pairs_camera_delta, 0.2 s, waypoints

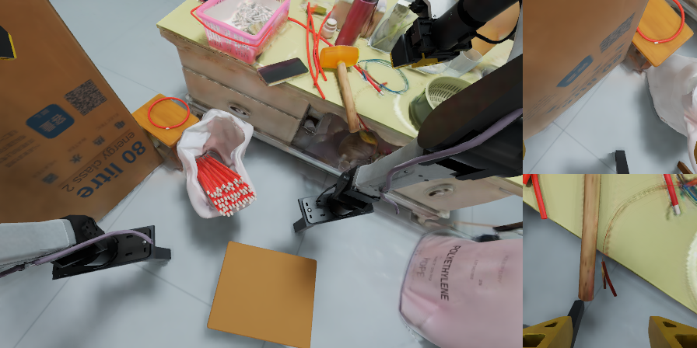R 328 -252 455, -10 8 99, 99 -11 10, 43. L -444 -179 299, -20 -7 98, 97 -16 18, 94. Camera 839, 10 -40 -91

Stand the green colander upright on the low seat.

R: position x=+57 y=+15 z=+23 rotation rx=-4.2 ry=+3.2 rz=-5.5 grip=-1
